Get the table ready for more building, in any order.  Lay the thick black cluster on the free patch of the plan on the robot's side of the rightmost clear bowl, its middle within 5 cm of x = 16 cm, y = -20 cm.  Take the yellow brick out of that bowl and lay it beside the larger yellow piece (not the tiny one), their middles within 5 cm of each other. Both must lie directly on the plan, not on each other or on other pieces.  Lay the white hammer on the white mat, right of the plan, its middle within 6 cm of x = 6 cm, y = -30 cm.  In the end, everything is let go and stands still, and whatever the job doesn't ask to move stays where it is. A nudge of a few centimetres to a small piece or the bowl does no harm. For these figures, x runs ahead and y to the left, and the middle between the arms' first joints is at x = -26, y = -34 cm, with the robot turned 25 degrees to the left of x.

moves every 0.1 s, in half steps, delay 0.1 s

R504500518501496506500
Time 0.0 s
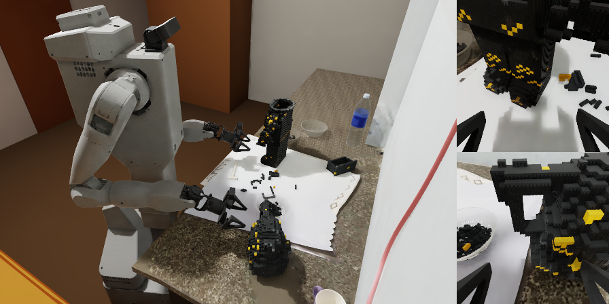C534 R517711444591539491490500401089e360697467 L528710573592538495494502400089e369696578

R507500535499490514500 L501498506
R514496559498484520500 L501498506
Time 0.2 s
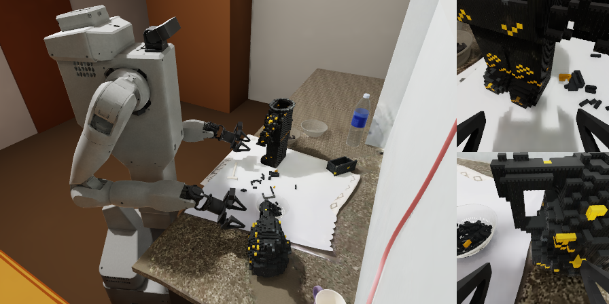C534 R516714447589545493492501400089e361697466 L528710573592538495494502400089e369696578

R520488566496482520500 L500500504
R521486550496486516500 L501500506
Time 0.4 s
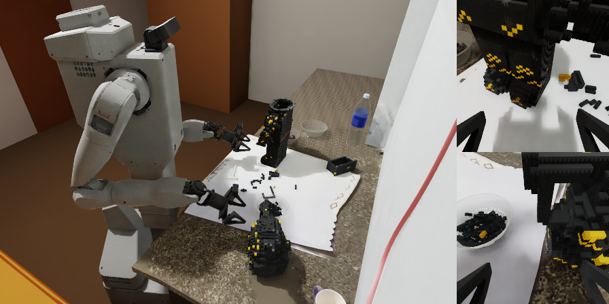C534 R518713455585552499499500400089e364698465 L528710573592538495494502400089e369696578

R523490550496484518500 L501500506
R527496556496482522500
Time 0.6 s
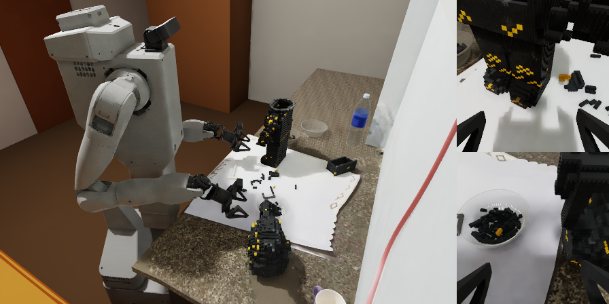C534 R519713460581558503504500400089e368700462 L528710573592538495494502400089e369696578

R527494548498484516500
R536496541497486510500
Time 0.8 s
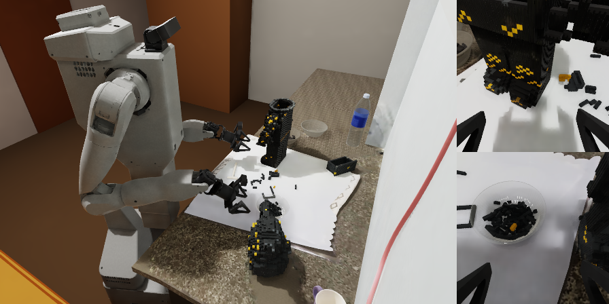C534 R522712467577563509511501401089e374702460 L528710573592538495494502400089e369696578

R524502520495492513500
R529508529496488520500e624458217
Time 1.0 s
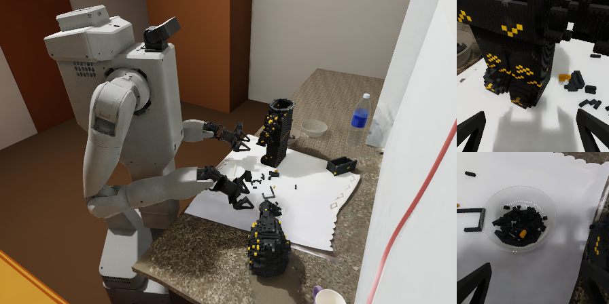C534 R524713471575565512514502401089e378703455 L528710573592538495494502400089e369696578

R528506521492488523500e643442207
R540512536490476523500e667434225
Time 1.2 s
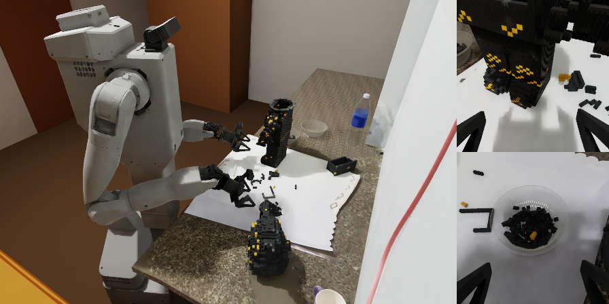C534 R526711473575565514515503401089e383702445 L528710573592538495494502400089e369696578

R547520554490464525500e685428249
R540524540490466523500e672424279
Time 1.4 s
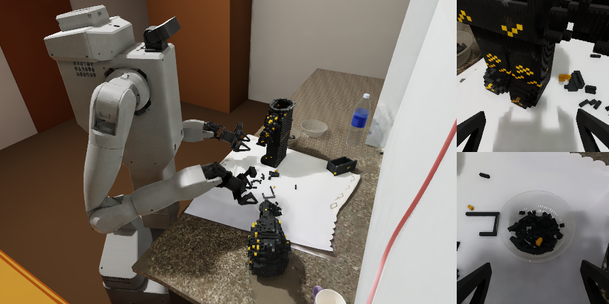C534 R528711479572567519521505402089e390701434 L528710573592538495494502400089e369696578

R550524541490460517500e677412294
R557522549491452509500e679404314
